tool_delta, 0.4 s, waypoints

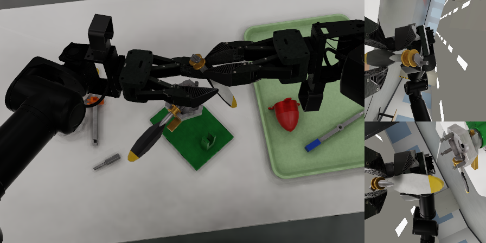R 43 762 325, -99 2 -13, 11 -46 -88, 24. L 58 801 307, 98 -13 -17, -20 -28 -94, 30. Camera 1082, 0 96 29, 100 0 0

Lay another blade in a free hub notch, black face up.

R499500456500500500502 L502500499500500500488
